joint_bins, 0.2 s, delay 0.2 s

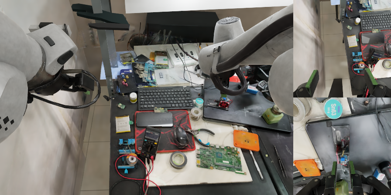R joints 19 24 -17 -112 -8 130 -61, 594 -317 124, -8 -24 -97, 95 -30 0, 27. L joints -5 -63 -8 -161 -5 127 -8, 346 231 402, 48 -2 -88, 1 -100 3, 91. Camera 0 29 795, 64 0 -77, 1 -100 1

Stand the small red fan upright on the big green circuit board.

128 128 128 127 128 129 128 77 128 128 128 128 128 128 128 255
